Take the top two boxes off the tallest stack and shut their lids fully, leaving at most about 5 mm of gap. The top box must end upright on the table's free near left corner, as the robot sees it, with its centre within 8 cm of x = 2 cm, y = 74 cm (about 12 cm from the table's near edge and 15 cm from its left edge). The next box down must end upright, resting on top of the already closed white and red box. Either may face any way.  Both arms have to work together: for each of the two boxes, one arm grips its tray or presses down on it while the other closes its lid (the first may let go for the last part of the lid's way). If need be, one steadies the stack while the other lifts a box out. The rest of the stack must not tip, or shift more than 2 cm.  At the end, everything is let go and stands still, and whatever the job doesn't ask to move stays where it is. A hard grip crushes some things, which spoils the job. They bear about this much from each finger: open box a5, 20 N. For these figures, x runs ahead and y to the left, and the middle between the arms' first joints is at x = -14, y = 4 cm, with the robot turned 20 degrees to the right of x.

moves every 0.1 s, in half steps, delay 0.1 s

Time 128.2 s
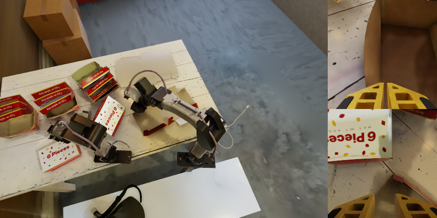C562 R468701360441578521536502593020 L409729347536565567593478471002

R515444495512496513500 L490492503
R514444497512498515500 L490492503
R514444497512498515500 L489494502
R512448496510498512500 L491496501
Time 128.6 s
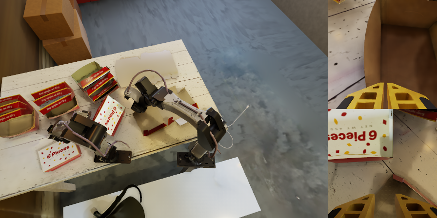C562 R469699359440577521535502594020 L408728347535565567593479471002

R506460496507498509500 L496498501
R503478497504500506500
R500492500
hold
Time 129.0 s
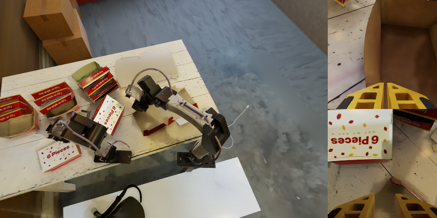C562 R469694359436574523534500594020 L408728348535565567594479472002

hold
hold
L496486492501496498500
L493468489505490498500
L482438480510482502500
